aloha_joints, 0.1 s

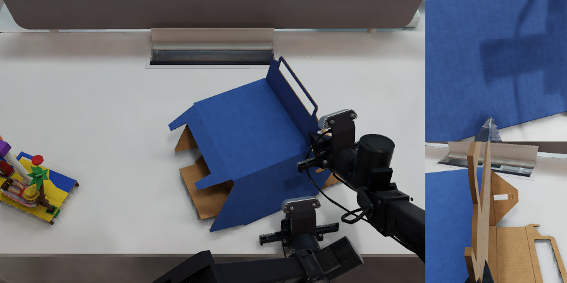R joints 6 96 49 25 -18 -3, 470 -201 140, 83 40 -39, 40 -91 -9, 2. L joints -69 152 116 -21 -67 -56, 353 -156 18, 92 15 -37, 17 -99 1, 0. Camera -3 10 867, 53 1 -85, 1 -100 -1
[-1.199, 2.653, 2.022, -0.374, -1.168, -0.983, 0.00, 0.105, 1.681, 0.859, 0.431, -0.320, -0.052, 0.03]

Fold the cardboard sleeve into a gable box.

[-1.196, 2.657, 2.031, -0.395, -1.170, -0.992, 0.00, 0.086, 1.586, 0.801, 0.389, -0.341, -0.065, 0.00]
